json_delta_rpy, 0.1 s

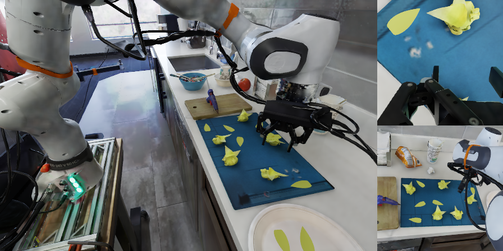R 637 -163 76, -2 3 -100, -77 64 3, 69. Camera 289 -535 451, 17 82 -55, 97 -22 -4

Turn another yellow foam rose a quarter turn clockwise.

{"arm": {"position": {"x": -5.1, "y": -6.8, "z": -0.3}, "rotation": {"roll": 0.0, "pitch": -0.1, "yaw": 4.1}}}
